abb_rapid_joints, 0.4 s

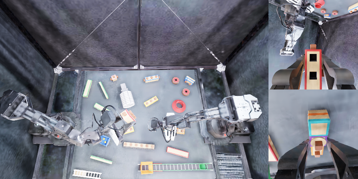R joints 1 7 33 1 64 8, -11 -196 32, -1 -25 -97, 99 -11 2, 30. L joints -25 -17 25 72 52 -97, -20 46 339, 44 -84 -32, 84 51 -18, 31. Camera -188 18 1056, 40 2 -92, 0 -100 -2
T_ROB_R: MoveAbsJ [1.2,7.4,32.5,1.2,63.7,8.0], vmax, fine, tool0;
T_ROB_R: g_MoveTo 30.1;
T_ROB_L: MoveAbsJ [-25.1,-16.5,25.0,72.1,52.1,-97.2], vmax, fine, tool0;
T_ROB_L: g_MoveTo 31.0;

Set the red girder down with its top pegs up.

T_ROB_R: MoveAbsJ [1.0,7.9,32.9,1.5,63.0,7.5], vmax, fine, tool0;
T_ROB_R: g_MoveTo 0.0;
T_ROB_L: g_MoveTo 0.5;
